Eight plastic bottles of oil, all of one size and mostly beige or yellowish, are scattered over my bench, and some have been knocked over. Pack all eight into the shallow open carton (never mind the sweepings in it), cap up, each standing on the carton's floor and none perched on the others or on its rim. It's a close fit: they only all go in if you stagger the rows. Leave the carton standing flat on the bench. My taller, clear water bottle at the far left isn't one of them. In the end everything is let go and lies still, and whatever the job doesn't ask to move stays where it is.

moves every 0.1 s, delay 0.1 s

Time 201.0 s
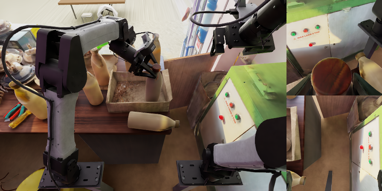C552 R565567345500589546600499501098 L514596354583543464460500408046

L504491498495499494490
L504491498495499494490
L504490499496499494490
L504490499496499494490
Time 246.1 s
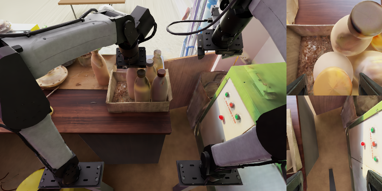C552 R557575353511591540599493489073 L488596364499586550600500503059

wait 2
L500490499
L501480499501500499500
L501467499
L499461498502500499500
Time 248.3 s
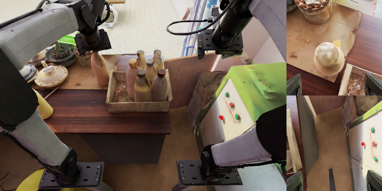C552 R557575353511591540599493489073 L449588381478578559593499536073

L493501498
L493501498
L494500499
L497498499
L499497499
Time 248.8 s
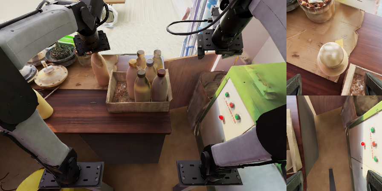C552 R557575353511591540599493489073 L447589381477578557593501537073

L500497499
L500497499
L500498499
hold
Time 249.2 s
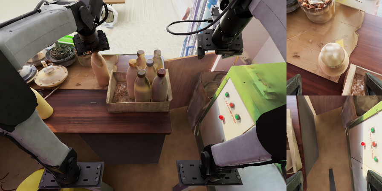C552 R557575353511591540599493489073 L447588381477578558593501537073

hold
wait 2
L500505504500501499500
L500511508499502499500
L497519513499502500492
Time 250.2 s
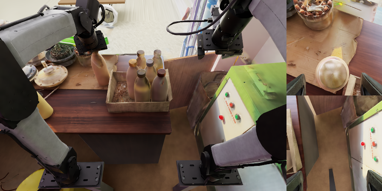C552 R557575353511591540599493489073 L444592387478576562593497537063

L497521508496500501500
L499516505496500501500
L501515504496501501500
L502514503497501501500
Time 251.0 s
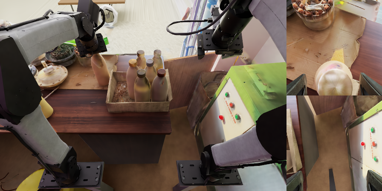C552 R557575353511591540599493489073 L443596389478577560593498537061

L501505501498500501460
L500501500499500500460
L500501500500500500460
L501500500500500500460
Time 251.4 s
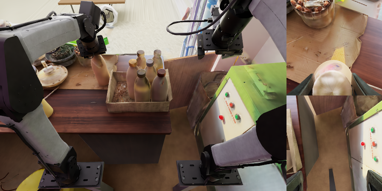C552 R557575353511591540599493489073 L443597389478577560593499537042

L500490501
L500479503501500500490
L499463503502499502490
L497446503504497503490
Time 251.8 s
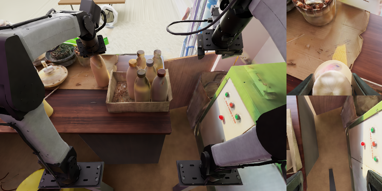C552 R557575353511591540599493489073 L443597388477580556593501537042

L501429500507496503490
L504421496509494503490
L519430492509492500490
L533442490510491497490
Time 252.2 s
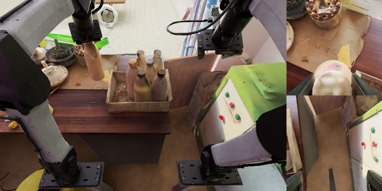C552 R557575353511591540599493489073 L443579386472580553592506539042

L548460489509492495490
L555472489509492495490
L554483490509494496490
L549490491509494496490
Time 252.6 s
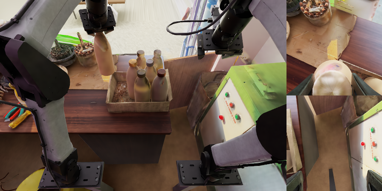C552 R557575353511591540599493489073 L460570381473580553591504540042

L532498492508495497490
L520503495507496498490
L507507497506496499490
L499504495505497500490
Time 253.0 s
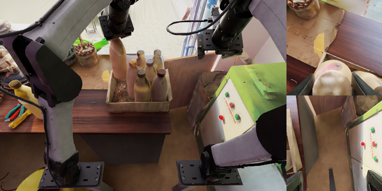C552 R557575353511591540599493489073 L472575380473580553591503541042

L496494495507498499490
L495485495508498498490
L495478495508498498490
L495477495508498498490
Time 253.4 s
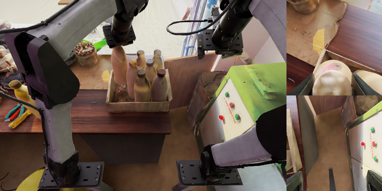C552 R557575353511591540599493489073 L472582380472581552591505542042

L496477496508498498490
L496477496508498498490
L496477496508498498490
L496477496508498498490
L497480496507498498490
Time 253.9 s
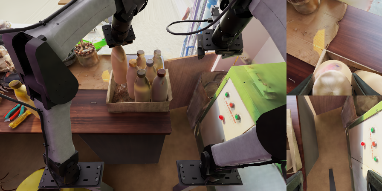C552 R557575353511591540599493489073 L472580379472580553591504542042

L499487497505499499490
L501497499
L501503501
L501504501
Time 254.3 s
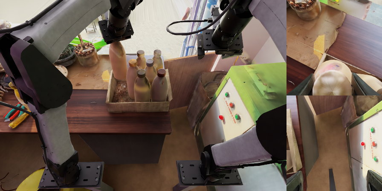C552 R557575353511591540599493489073 L471576378472577557590500544042

L501502501
L501502501
L501502501
L501502501
L501502501
L501502501
L501502501
L501502501
L501502501
L501502501
L501502501
L501502501
L501502501
L501502501
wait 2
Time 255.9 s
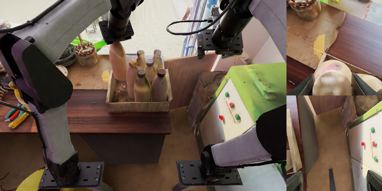C552 R557575353511591540599493489073 L471576379472577557590501544042

hold
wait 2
L501501500
L502502500
L503506499501500500490
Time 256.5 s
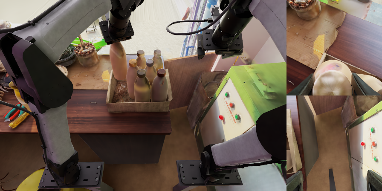C552 R557575353511591540599493489073 L472576379472577557590500544042

L503509498
L500514495500500500490
L497511494
L494511493
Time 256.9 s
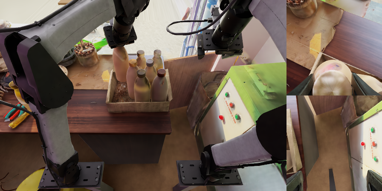C552 R557575353511591540599493489073 L474582380472577557591501542042

L494506492503500499490
L494506492504500498490
L494508492503500499490
L494510492
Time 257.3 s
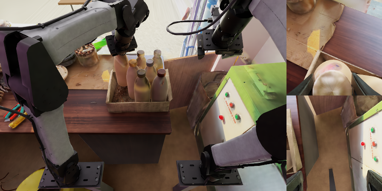C552 R557575353511591540599493489073 L474590380473577558591500542042

L495511493
L495509493
L494506493
L494500494
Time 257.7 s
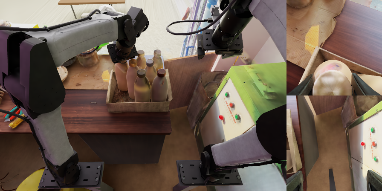C552 R557575353511591540599493489073 L474597379473577558591500542042

L494501493
L494500494
L495501494
L495501495
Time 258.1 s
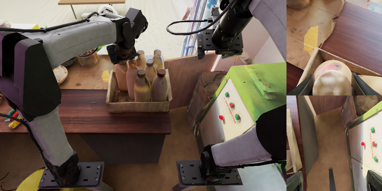C552 R557575353511591540599493489073 L473597379474576559591498542042

L495500495
L495501495
L495501494
L495501495
L496501496
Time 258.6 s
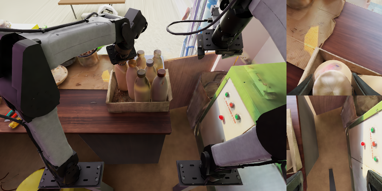C552 R557575353511591540599493489073 L473597379474576560591498542042

L498501498
L498501498
L498501499
L498501499
hold
L499501499499500500518
L499501500499500500518
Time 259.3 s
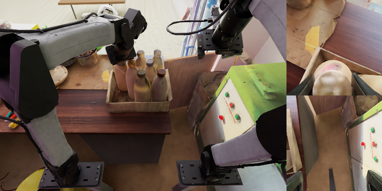C552 R557575353511591540599493489073 L473597378474576560590498543043

L499500500499500500516
hold
L502500500
L503500500
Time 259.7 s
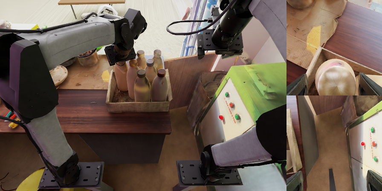C552 R557575353511591540599493489073 L472597378473576559590499543059

L503490500501500498500
L504479500
L504466496501502497500
L506455495501504496500
L489461487499507496514
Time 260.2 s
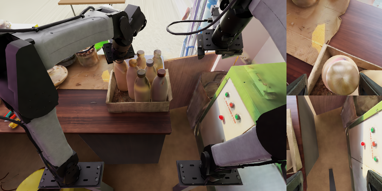C552 R557575353511591540599493489073 L471593375472578555591503542059

L473468480497508496514
L454473472497509496507
L441478469497509496500
L438484468498510496500
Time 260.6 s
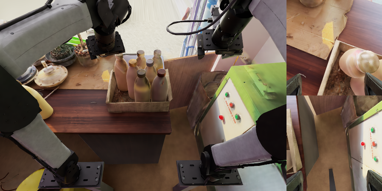C552 R557575353511591540599493489073 L460583367477581554593502537073

L440488469499511497500
L443492470501511497500
L445494472502511497500
L447496473503511498500
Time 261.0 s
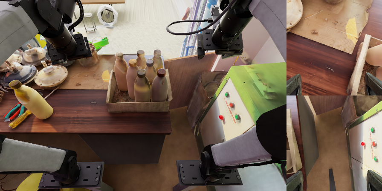C552 R557575353511591540599493489073 L436580355481583553594499534073

L449497474504511499500
L451498475505511501500
L453499477505511501500
L453500478506510502500
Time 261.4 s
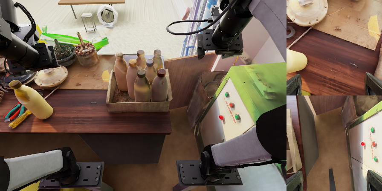C552 R557575353511591540599493489073 L414580343482582554594498535073

L452501478507509503500
L455505481506507502500
L458507485506505502500
L466511493505503501500
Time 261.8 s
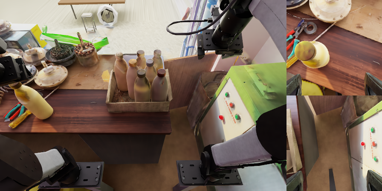C552 R557575353511591540599493489073 L395582332479581555593498537073

L472516497504501500500
L485514503503502500500
L493510507503502501500
L498504508504502501500
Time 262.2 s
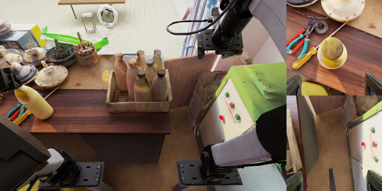C552 R557575353511591540599493489073 L386587329478580556592499538073

L499501507503502500500
L499498506503502500500
L499496506503502500500
L499496506503502500500
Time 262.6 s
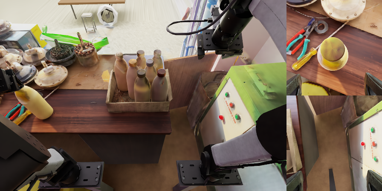C552 R557575353511591540599493489073 L386589329478580556593499538073

L499496506503501500500
L499496505503501500500
L499497504
L500498502
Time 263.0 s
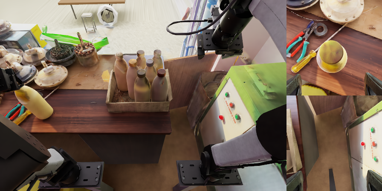C552 R557575353511591540599493489073 L386589330479579558593498537073

L499498501
L499498501
L499498500
hold
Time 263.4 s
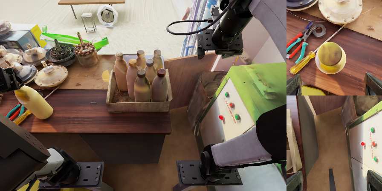C552 R557575353511591540599493489073 L386588331479578559593498536073

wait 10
L497503503500498500500
L494508506499497500500
L492517512499497500493
L492528516498498499493
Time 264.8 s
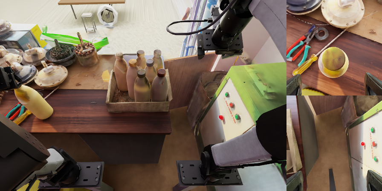C552 R557575353511591540599493489073 L384587332476576560593499538072

L497535516497500497491
L501537512496500496494
L503529508496500497500
L504524505496501497500
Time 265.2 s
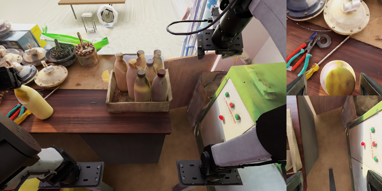C552 R557575353511591540599493489073 L381593338475575561593500538062

L504519502496500497500
L505517500496500497500
L505516499496500497500
L505516498497500497500
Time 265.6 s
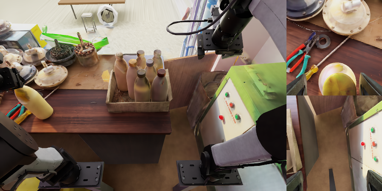C552 R557575353511591540599493489073 L380594339475575561593500537061

L505516498497500497500
L505515498497500497500
L504511499497500498460
L503507500498500499460
L502505499498500499460
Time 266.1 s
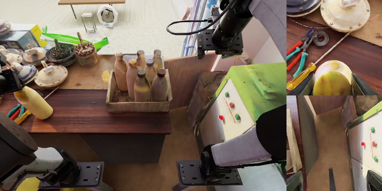C552 R557575353511591540599493489073 L381597339477577560593499537041

L501504499499500499460
L501504499499500499460
L500494499
L499484500500499500490
L503469501500498501490
